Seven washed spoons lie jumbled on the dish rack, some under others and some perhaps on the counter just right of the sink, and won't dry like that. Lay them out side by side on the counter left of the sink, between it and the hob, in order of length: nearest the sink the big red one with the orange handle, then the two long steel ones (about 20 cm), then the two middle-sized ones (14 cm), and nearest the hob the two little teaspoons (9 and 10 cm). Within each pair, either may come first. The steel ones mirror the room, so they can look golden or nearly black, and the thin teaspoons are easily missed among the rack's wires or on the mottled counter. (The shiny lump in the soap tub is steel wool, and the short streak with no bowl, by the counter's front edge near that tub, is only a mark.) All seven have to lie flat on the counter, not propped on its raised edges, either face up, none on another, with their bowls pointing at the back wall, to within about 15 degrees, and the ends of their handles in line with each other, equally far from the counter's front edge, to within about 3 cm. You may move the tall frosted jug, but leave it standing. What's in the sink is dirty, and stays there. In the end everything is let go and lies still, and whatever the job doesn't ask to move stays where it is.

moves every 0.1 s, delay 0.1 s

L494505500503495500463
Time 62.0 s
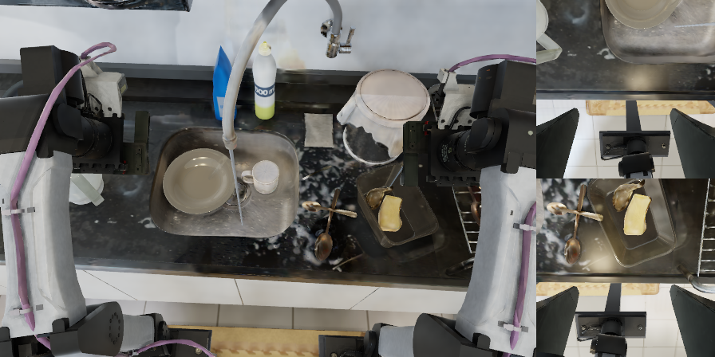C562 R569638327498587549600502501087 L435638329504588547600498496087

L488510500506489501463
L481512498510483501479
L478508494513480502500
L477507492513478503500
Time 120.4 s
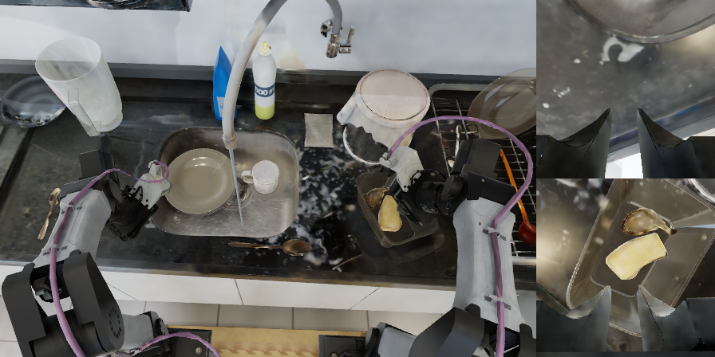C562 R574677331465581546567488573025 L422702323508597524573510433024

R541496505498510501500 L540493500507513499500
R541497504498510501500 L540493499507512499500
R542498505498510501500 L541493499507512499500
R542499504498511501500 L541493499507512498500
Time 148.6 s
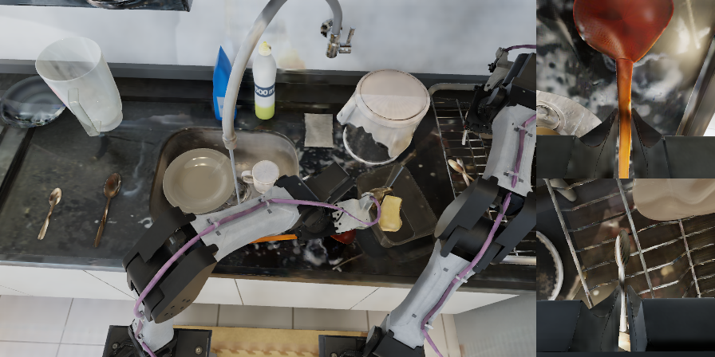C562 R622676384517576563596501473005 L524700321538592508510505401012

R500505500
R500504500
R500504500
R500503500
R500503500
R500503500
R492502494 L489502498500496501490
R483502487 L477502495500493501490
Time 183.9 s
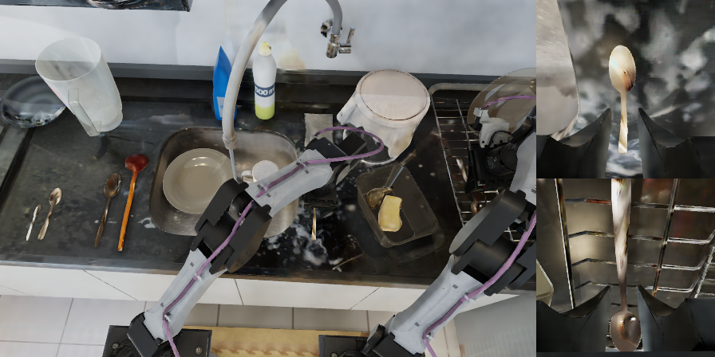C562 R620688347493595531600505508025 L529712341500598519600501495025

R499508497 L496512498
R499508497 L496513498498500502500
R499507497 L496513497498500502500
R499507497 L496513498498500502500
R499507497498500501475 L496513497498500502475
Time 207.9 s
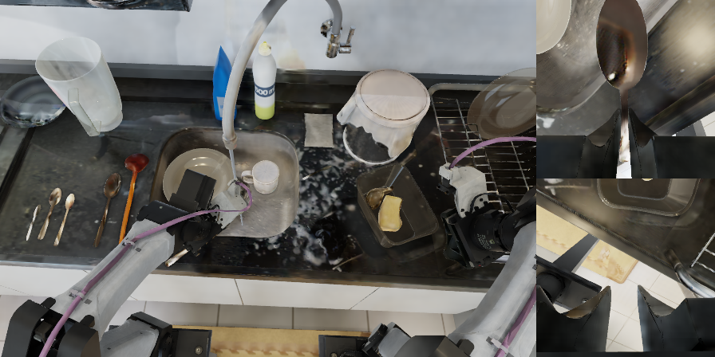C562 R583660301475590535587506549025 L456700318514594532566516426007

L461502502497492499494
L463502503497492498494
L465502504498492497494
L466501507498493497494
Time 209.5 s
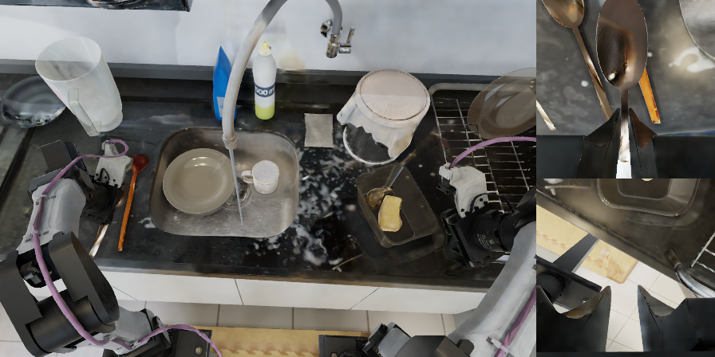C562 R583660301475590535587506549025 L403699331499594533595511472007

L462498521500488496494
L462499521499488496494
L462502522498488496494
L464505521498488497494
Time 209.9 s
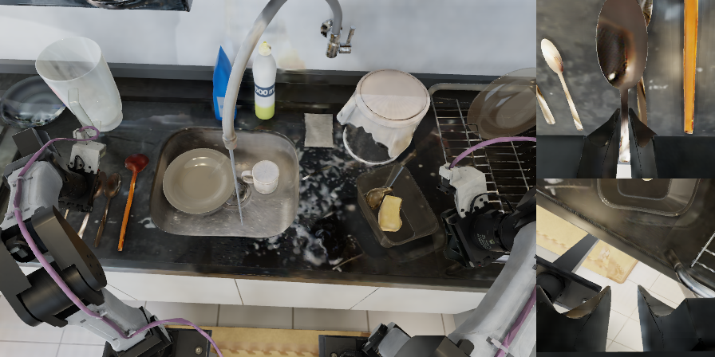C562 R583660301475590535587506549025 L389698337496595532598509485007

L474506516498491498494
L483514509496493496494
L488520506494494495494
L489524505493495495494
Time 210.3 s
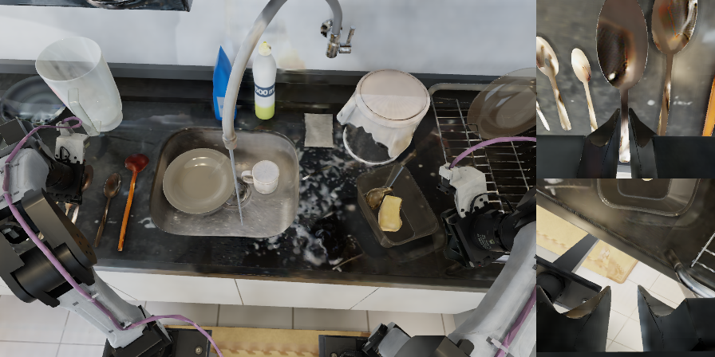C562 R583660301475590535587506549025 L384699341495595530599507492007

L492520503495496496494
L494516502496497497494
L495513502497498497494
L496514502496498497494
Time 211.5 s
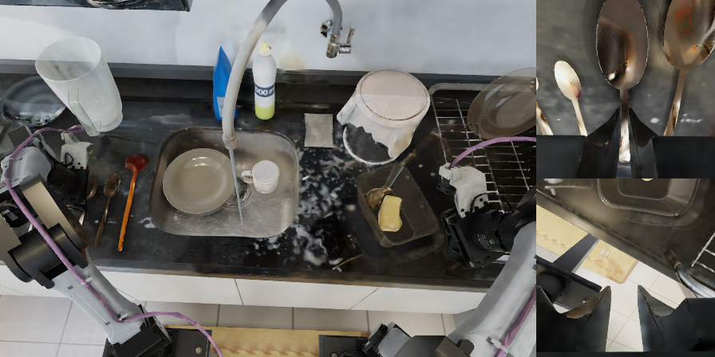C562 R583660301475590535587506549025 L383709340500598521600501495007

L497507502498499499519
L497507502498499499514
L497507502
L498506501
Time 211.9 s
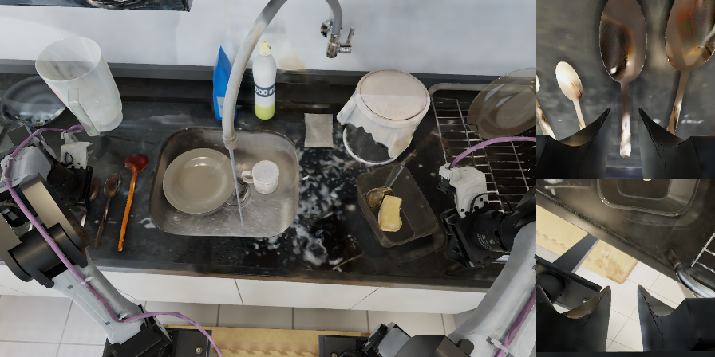C562 R583660301475590535587506549025 L382710341500598521600501495025

L499504500
hold
hold
hold
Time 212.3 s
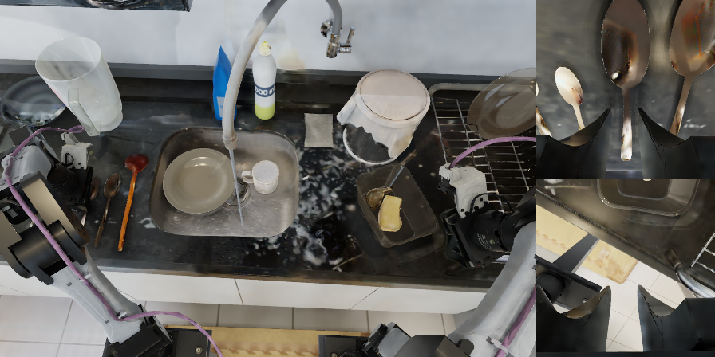C562 R583660301475590535587506549025 L382711341501598520600500496025

hold
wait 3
L499496501501500500500
L498492502502500501500
L497485503504500503500
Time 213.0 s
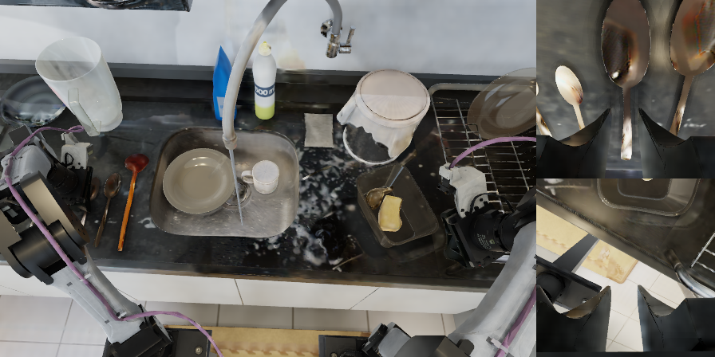C562 R583660301475590535587506549025 L382710341501598520600500496025

L497479504506500504500
L502467504509501507500
L506455504513503510500
L520458498514506511500
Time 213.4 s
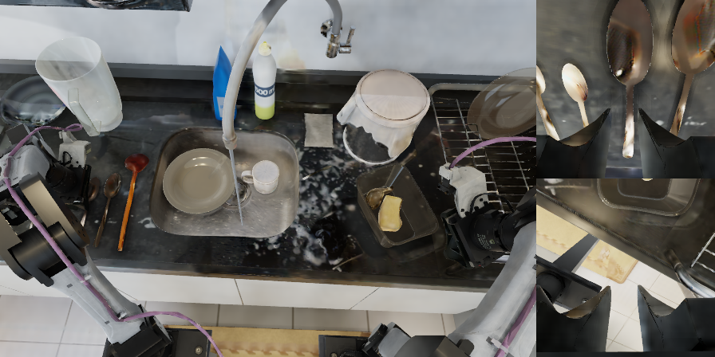C562 R583660301475590535587506549025 L381707342498597523600503496025

L533471491512508510500
L545488486508511507500
L548496485506512506500
L547498485506512506500
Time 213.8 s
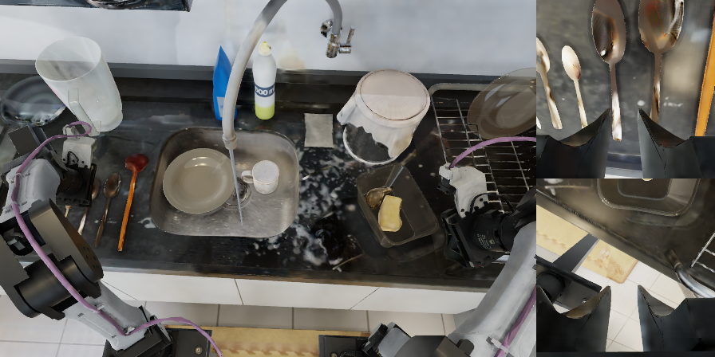C562 R583660301475590535587506549025 L391700338491593537599513490025

L545497486507513507500
L545497487507513507500
L544498487507513507500
L545500487507513507500
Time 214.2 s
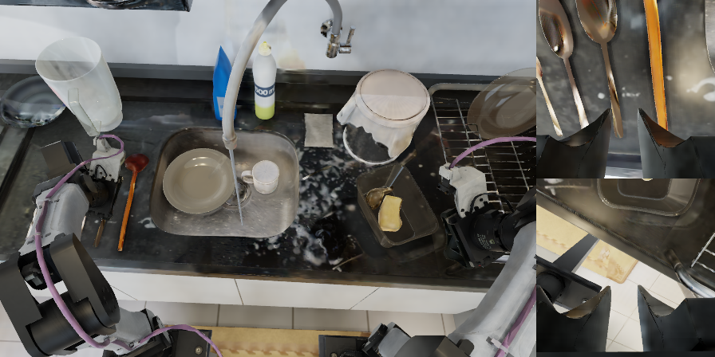C562 R583660301475590535587506549025 L405699334491589545596520480025

L544501487506512507500
L544501487506512506500
L543502488506511506500
L543502488507510505500
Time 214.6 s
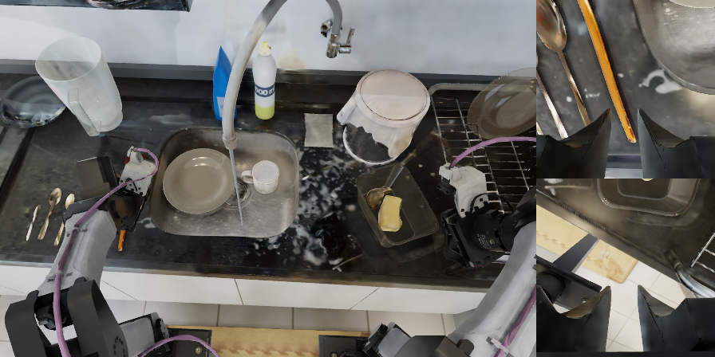C562 R583660301475590535587506549025 L419699331492585552590528468025

L543503489507509505500
L542503489506509504500
L541504490506508504500
L540504492506507504500
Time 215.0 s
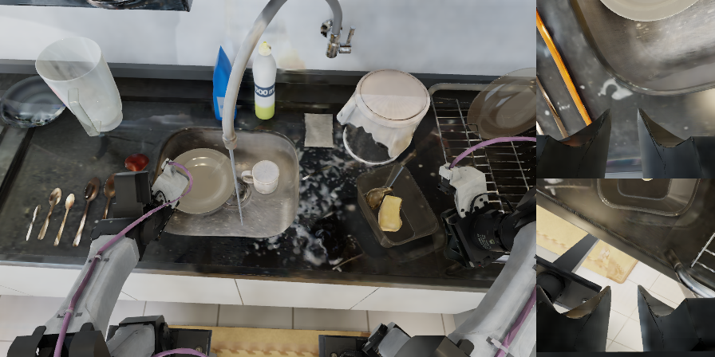C562 R583660301475590535587506549025 L434700328497581558584534457025

L539504492506506503500
L538504494505506503500
L537503495505505503500
L537503497505504502500
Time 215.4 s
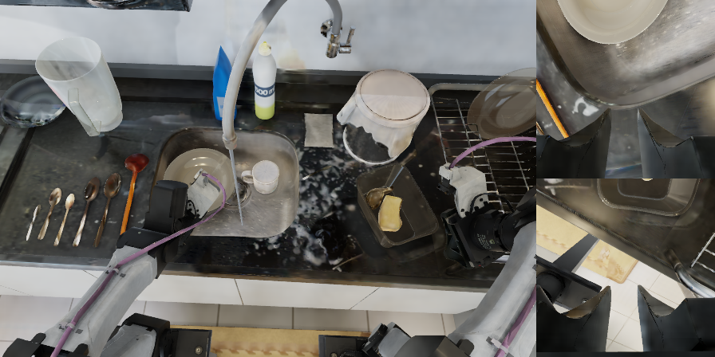C562 R583660301475590535587506549025 L449700328502578563577539450025

L536505498504504502500
L535507500502503502500
L536504504502503502500
L537499510503502501500
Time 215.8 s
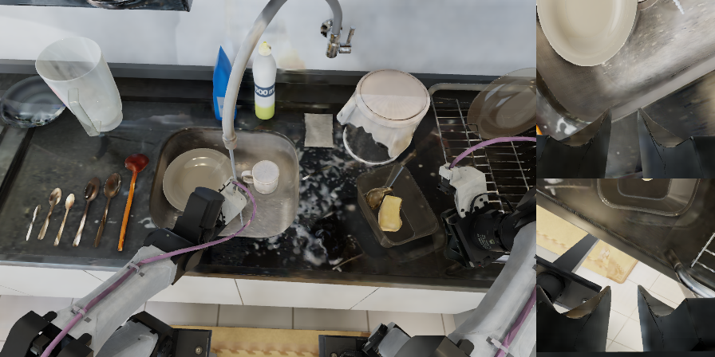C562 R583660301475590535587506549025 L462703327505578562572541444025

L540492516505502500500
L540491518504502499500
L540492518503502499500
L540493519503502498500
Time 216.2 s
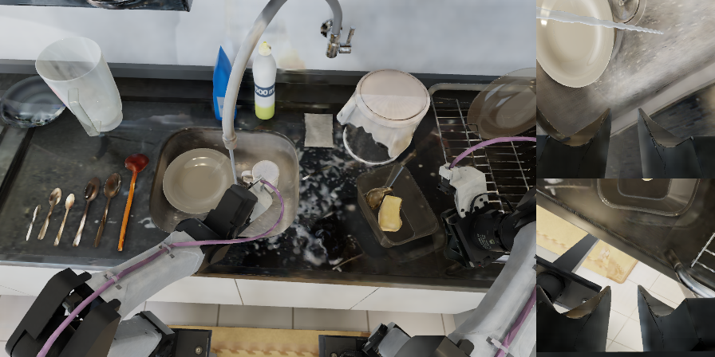C562 R583660301475590535587506549025 L475702332507578563569542441025

L540494519502503498500
L539494519502503498500
L540494520501503498500
L540494519500504498500
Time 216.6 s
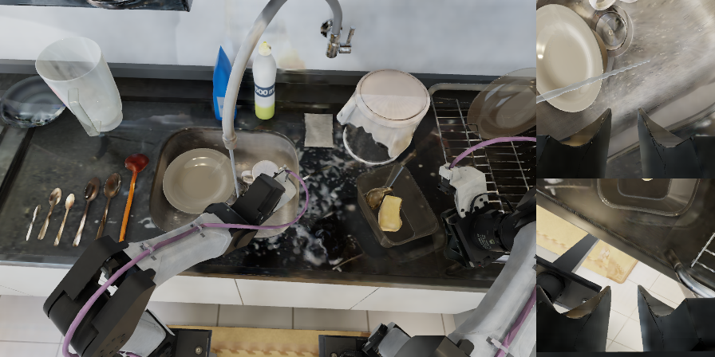C562 R583660301475590535587506549025 L488702338510578562567541438025

L539495519500504498500
L539496519499505497500
L540496519498506496500
L541497519498507495500
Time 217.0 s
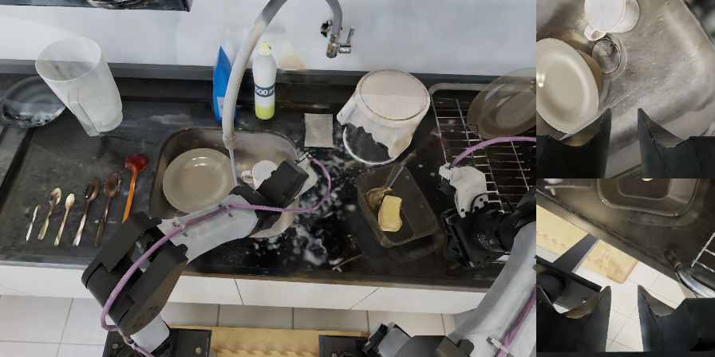C562 R583660301475590535587506549025 L499701346511578561566540437025

L543497519498509494500
L543498519497510493500
L542498519496511493500
L541498521496513492500
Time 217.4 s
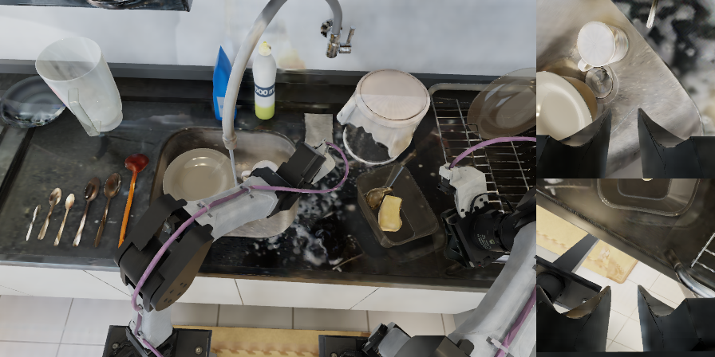C562 R583660301475590535587506549025 L510701353518579559565535433025

L539498522496514491500
L535498521496514491500
L529499519497512492500
L525499516497511493500
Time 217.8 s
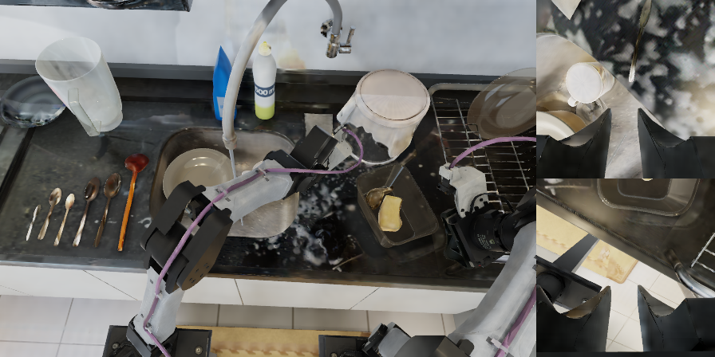C562 R583660301475590535587506549025 L523701363531579553561526425025

L518499508498510495500
L516499506498509495500
L514498506498508495500
L514498507498508495500
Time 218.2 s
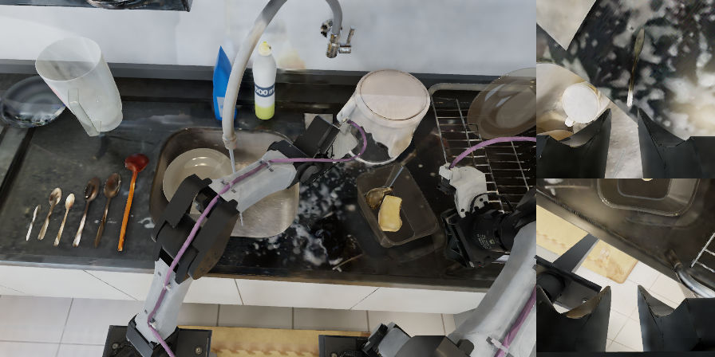C562 R583660301475590535587506549025 L527701366538578549558522421025

L512499506499507496500
L512499505499507496500
L512499504499507497500
L511499504499506497500
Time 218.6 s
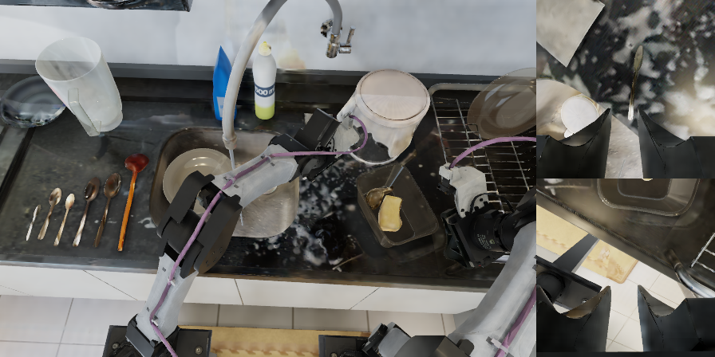C562 R583660301475590535587506549025 L530701369542578547556518419025

L510499504499506497500
L508499502499505497500
L506499500500505498500
L505499499500504499500
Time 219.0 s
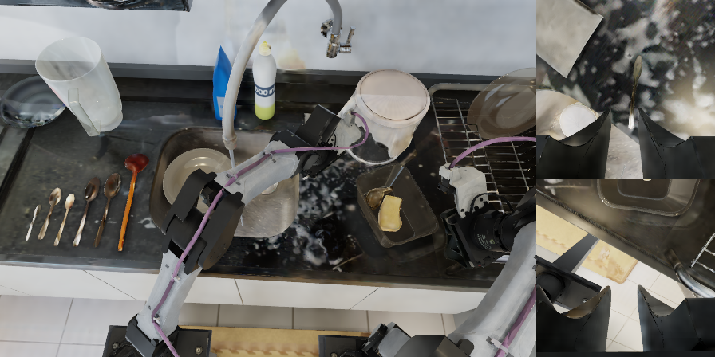C562 R583660301475590535587506549025 L531701370544577545555517418025

L505499499500504499500
L505499499500504499500
L504499498500504499500
L503500499500503499500
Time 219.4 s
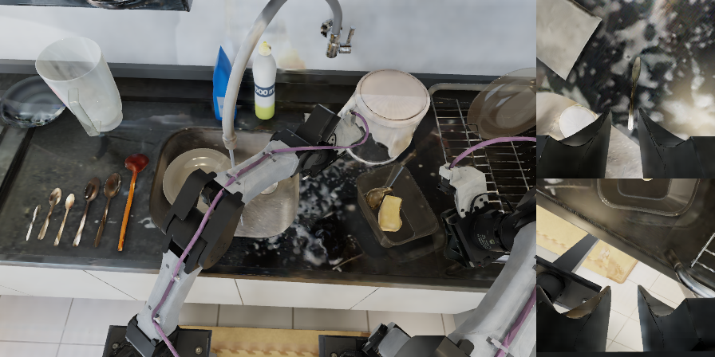C562 R583660301475590535587506549025 L532701370546577544553516417025

L502500499
hold
hold
hold
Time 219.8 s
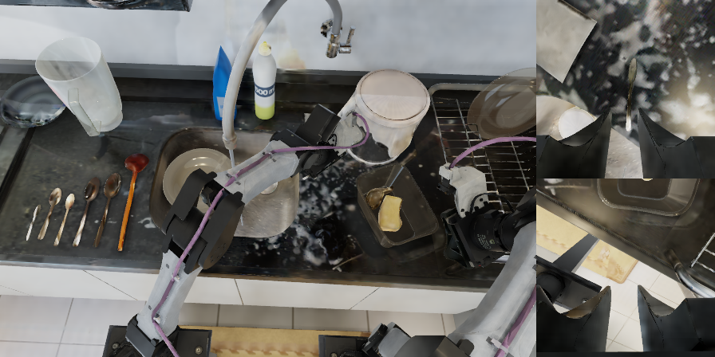C562 R583660301475590535587506549025 L532701369547577543552516416025

hold
L498510500499500502500
L496520499497499503500
L495527499496499504500
L495528498495499504500
L496523498496499503500
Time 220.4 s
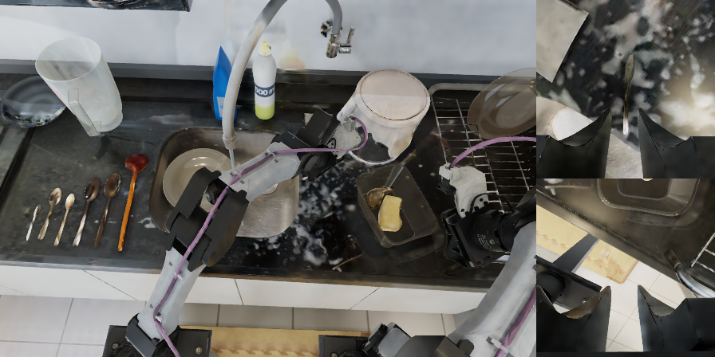C562 R583660301475590535587506549025 L531706369545580541551514415025

L497518498497500502500
L498512499
L498511499498500502500
L497512498
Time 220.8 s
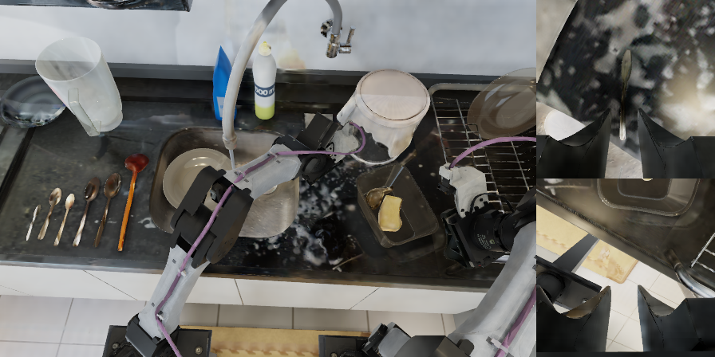C562 R583660301475590535587506549025 L531711369544581539551513415025

L497513497498499502500
L496513496498499502500
L496513496498499502500
L496513496497499503475
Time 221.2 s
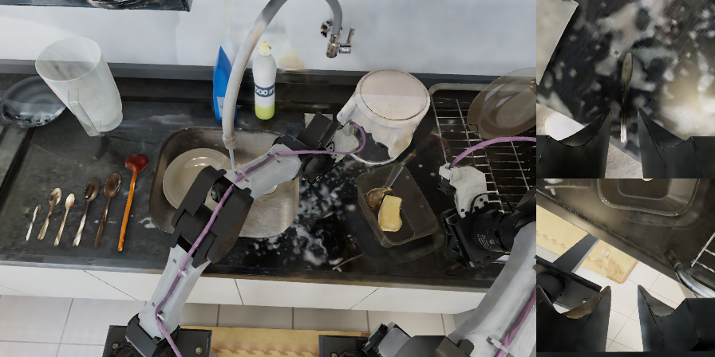C562 R583660301475590535587506549025 L531711369544581539551513415025

L496513495497499503475
L496512496498499503491
L495512496498499503500
L495512496498499503500
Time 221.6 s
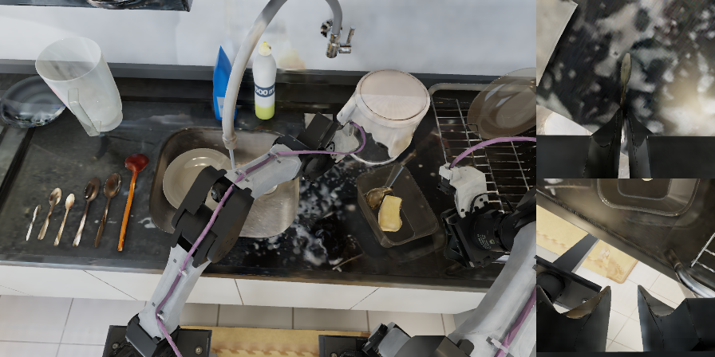C562 R583660301475590535587506549025 L531711369544581539551513415004

L495512496498499503500
L496504497499499502496
L498496498500500500496
L499487499502500499496
L500478500503500498496
L500469501504500497496
L501461502506500496496
L501458502506500496496
L502456503507499495496
L502456504507500495496
L503456504507500495496
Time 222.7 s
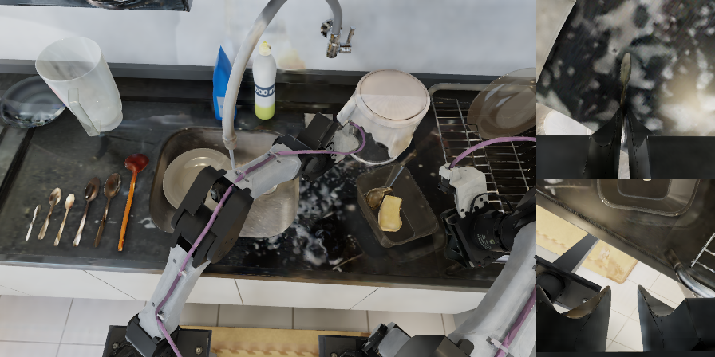C562 R583660301475590535587506549025 L531711369543582538551513415004

L503456504507500495496
L503456505508500494496
L504456505508500494496
L503457505508500494496
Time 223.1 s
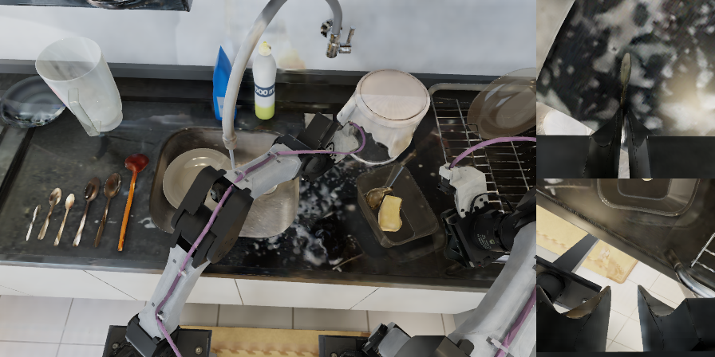C562 R583660301475590535587506549025 L531710368543582538551513415004

L504460506507500495496
L503469504506500496496
L502482503504500498496
L501493502
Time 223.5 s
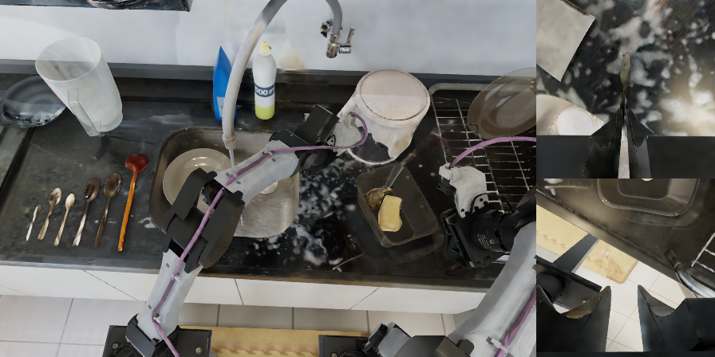C562 R583660301475590535587506549025 L532700370547577543552515416004

hold
hold
hold
L491502492501496504496
L483503484503493508496
